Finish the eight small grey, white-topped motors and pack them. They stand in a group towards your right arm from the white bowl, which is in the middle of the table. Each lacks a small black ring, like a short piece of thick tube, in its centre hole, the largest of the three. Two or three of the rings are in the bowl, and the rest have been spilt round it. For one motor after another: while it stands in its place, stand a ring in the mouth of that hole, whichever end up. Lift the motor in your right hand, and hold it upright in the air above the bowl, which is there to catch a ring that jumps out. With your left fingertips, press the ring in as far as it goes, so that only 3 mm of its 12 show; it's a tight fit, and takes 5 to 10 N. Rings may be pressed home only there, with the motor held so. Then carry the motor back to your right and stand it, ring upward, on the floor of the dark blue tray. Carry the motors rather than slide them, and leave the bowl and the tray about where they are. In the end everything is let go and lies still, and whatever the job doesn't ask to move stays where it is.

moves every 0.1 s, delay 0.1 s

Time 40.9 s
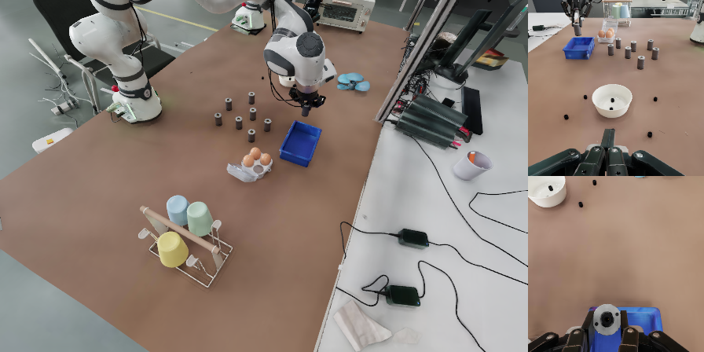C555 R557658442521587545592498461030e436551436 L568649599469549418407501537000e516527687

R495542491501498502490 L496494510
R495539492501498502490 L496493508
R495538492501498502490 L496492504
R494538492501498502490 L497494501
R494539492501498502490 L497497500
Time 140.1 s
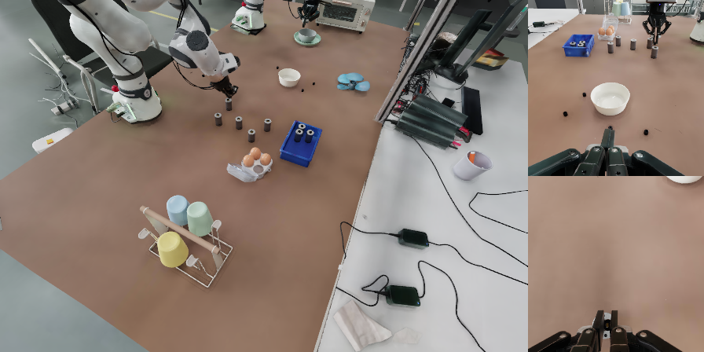C555 R475678481521587545592499460012e396534424 L566647601469551419407500536000e495535657

R494504501
R494503501
R495503501
R495503501
R495503501
R495503501
R495503501
R495503502
R495502502
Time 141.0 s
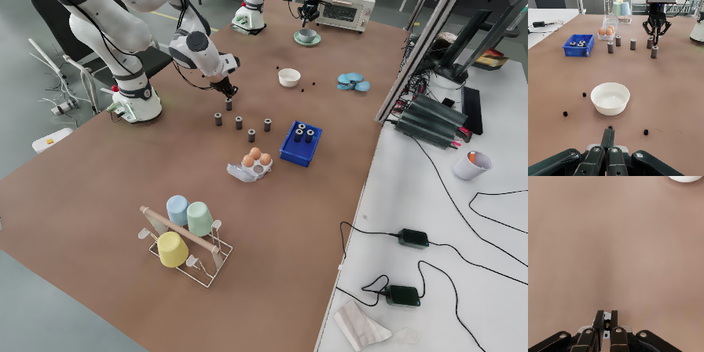C555 R475678481521587546592499460012e396534423 L566647601469551419407500536000e495535657

R495502502
R496502502
R496502501
R496502501
R496501501
R497501501
R497501501
R497501501
R497501501
R497501501
R497501500
R497501500
hold
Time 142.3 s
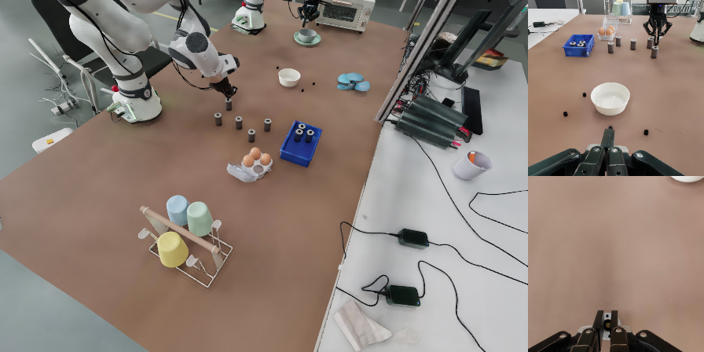C555 R474678482520586546592500460012e396535423 L566647601469550419407500536000e495535657

hold
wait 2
R500501499
R500502499
R500503499
R500504500
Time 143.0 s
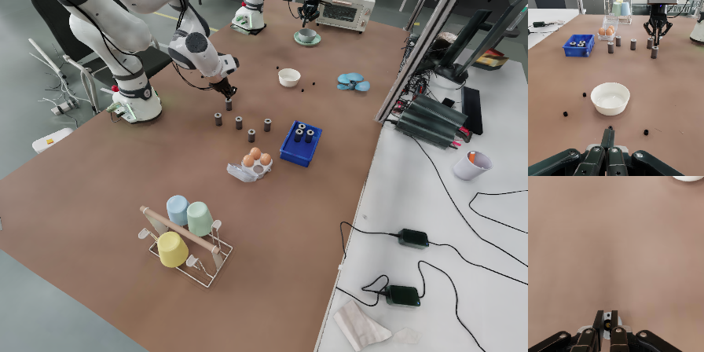C555 R474679481520586546592500460012e396535423 L566647601469550419407500536000e495535657

R500505500
R501505501
R501505501
R502504501
R502503501
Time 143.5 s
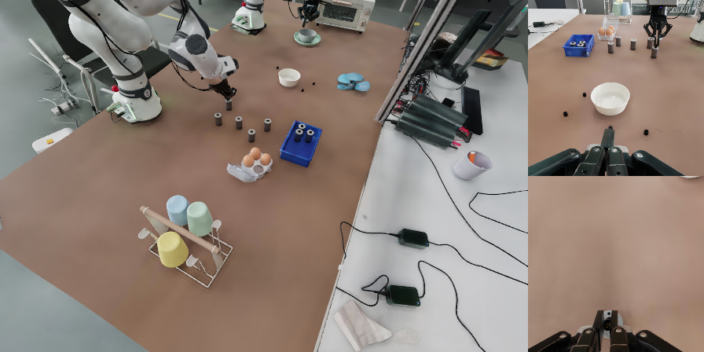C555 R473681481520587546592500460012e398535422 L566647601469550419407500536000e495535657

R502501500
R502501500
R502501499
R502500499
hold
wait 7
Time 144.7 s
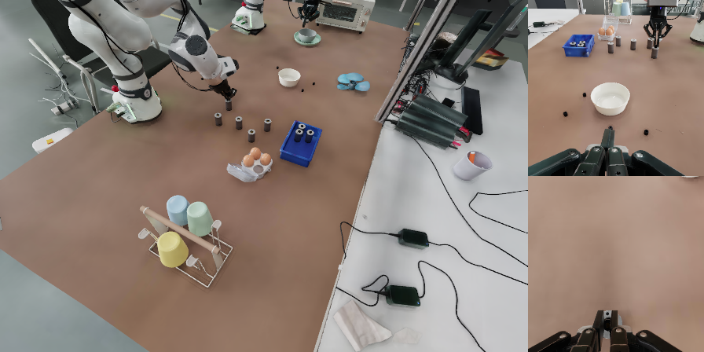C555 R473681481520586546592500460012e399536422 L566647601469550419407500536000e495535657

hold
hold
hold
hold
hold
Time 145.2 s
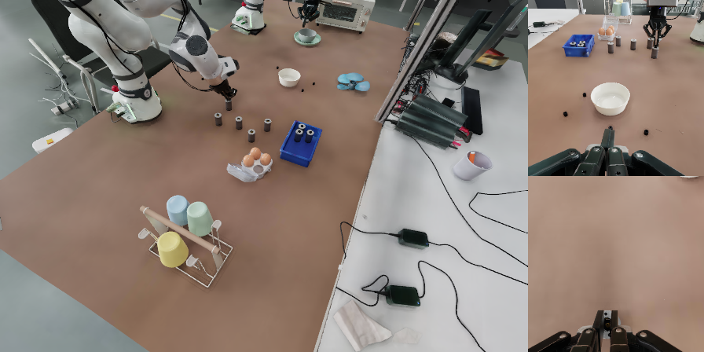C555 R474681481520586546592500460012e399536422 L566647601469550419407500536000e495535657

hold
hold
R500501500499500500539
R500501500499500500539
R500500500499501500539
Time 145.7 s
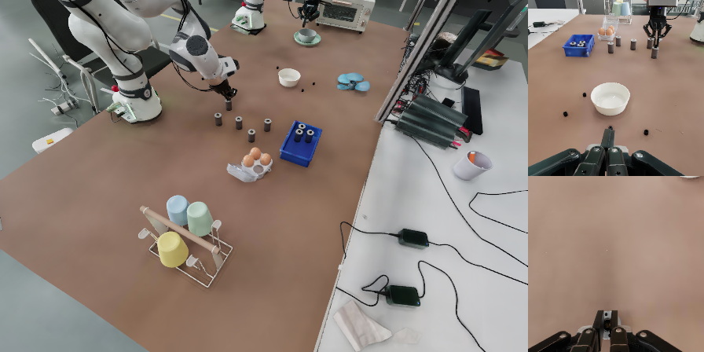C555 R474681482520586546592500460018e399536422 L566647601469550419407500536000e495535657

R500500499499501500526
R500500499499501500513
hold
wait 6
R500504498
R499507497
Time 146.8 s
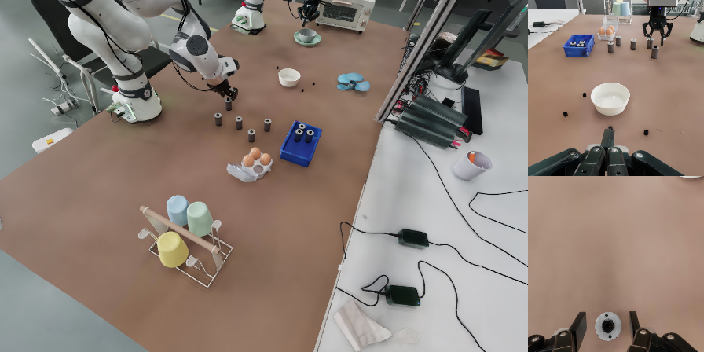C555 R474681482520586546592500460050e399536422 L566647601469550419407500535000e495535657

R498508498
R498509498
R498509498
R499508498
R499509498
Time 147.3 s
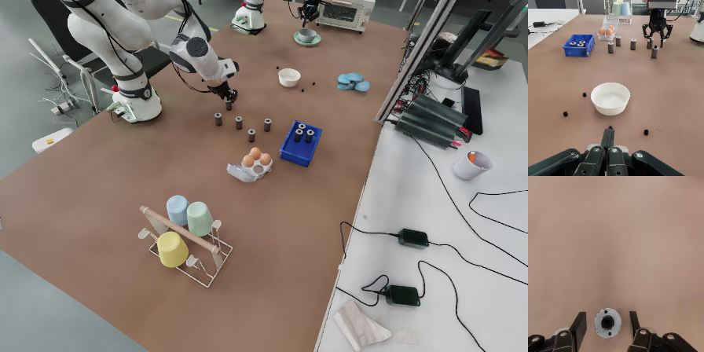C555 R473683481520587545591500459050e402537422 L566647601469550419407500535000e495535657

R500509498
R500508499
R501505501
R501503502502499499500
R502501502502499499500
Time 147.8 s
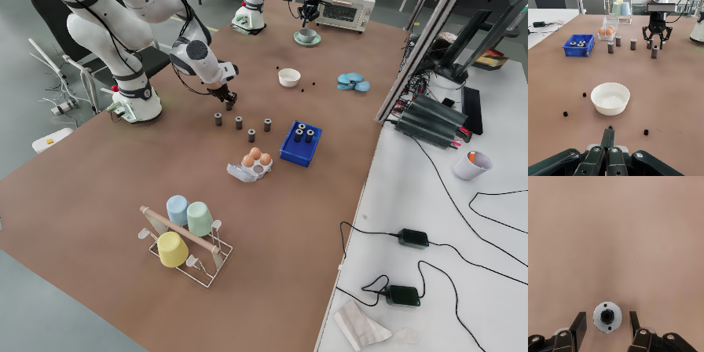C555 R473686480520588544591500458050e404538421 L566647601469550419407500535000e495535657

R502501502
R501501502
R501501502
R501501502
hold
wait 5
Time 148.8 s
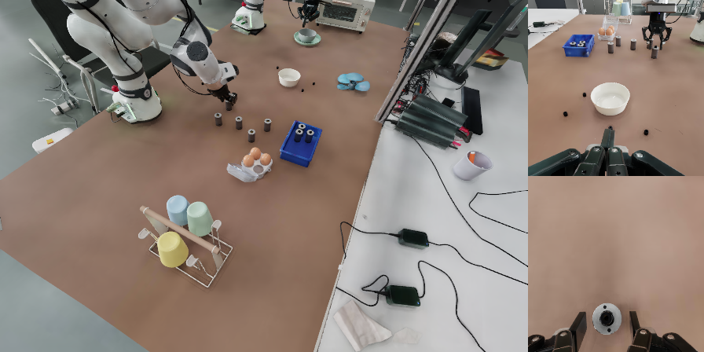C555 R473686480520587545591500459050e405539420 L566647601469550419407500535000e495535657

hold
hold
hold
hold
R499500498500500500460
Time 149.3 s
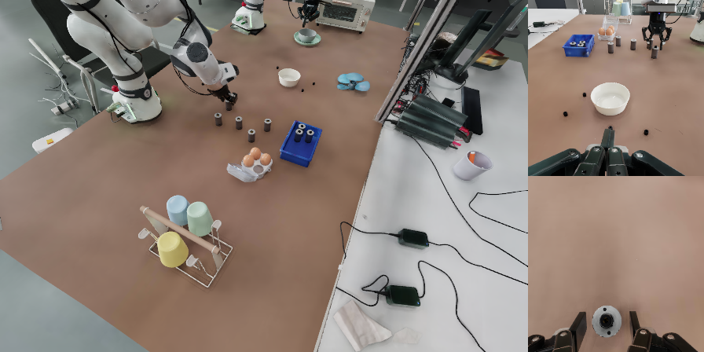C555 R473686481520586546591500459050e405539419 L566647601469550419407500535000e495535657

R499500498500500500460
R499500498500500500460
R499500498500500500468
R499500498500500500470
R499500498500500500470
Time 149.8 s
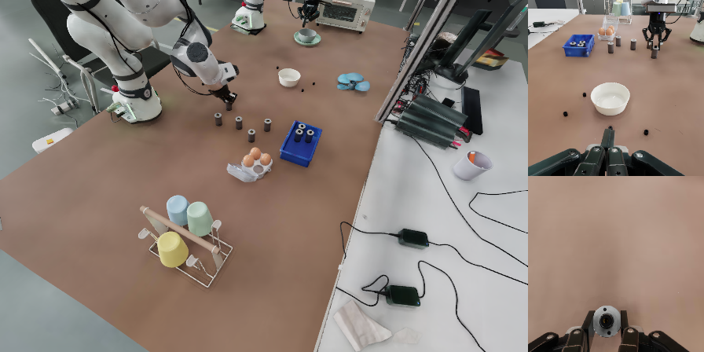C555 R473686481520586546591500460031e404539419 L566647601469550419407500535000e495535657

R499500499500500500470
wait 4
R497490497
R495480496
R494463497
R492453497
R493451498497500503490
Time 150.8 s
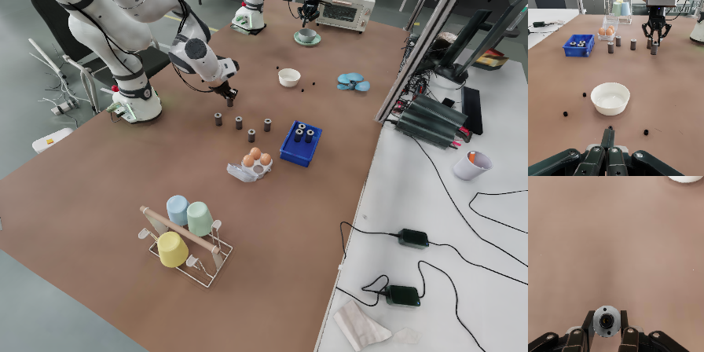C555 R475678481523584549592499460031e396537419 L566647601469550419407500535000e495535657

R493457498495499504490
R504471507494499505490
R516481517495499505490
R535492532496499504490
R550499542496498504490
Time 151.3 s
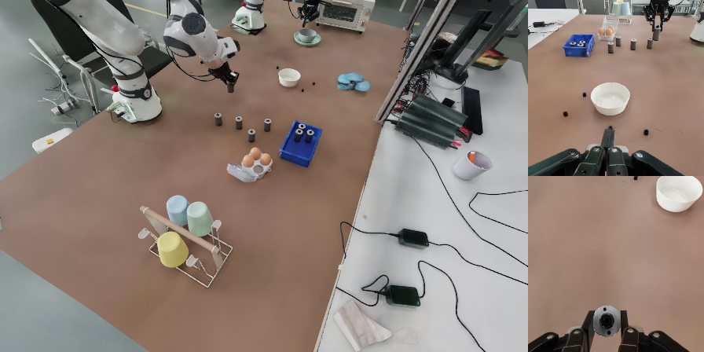C555 R478662484522584549592498462031e381532425 L566647601469550419407500535000e495535657

R562506549496498504490
R568509549494499504490
R558507536493500502490e565490560
R558503534493500501490
R545499525494501500490
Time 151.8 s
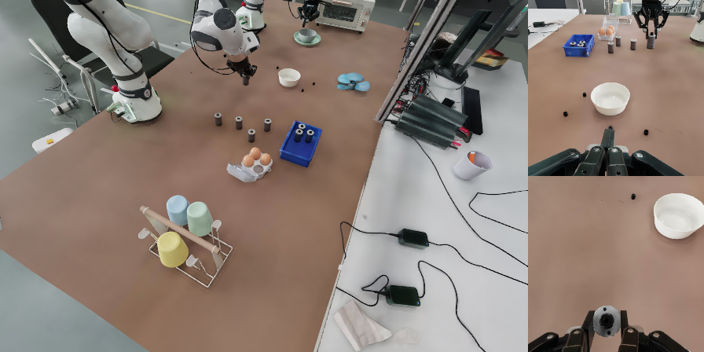C555 R495663500517584551594502466031e404533430 L566647601469550419407500535000e495535657

R549497531495500500490
R537495525496501500490
R546494536497501501490 L496499489497501501500
R554493545498500501490 L493499478495502502500
R561493553 L488498460491503504500
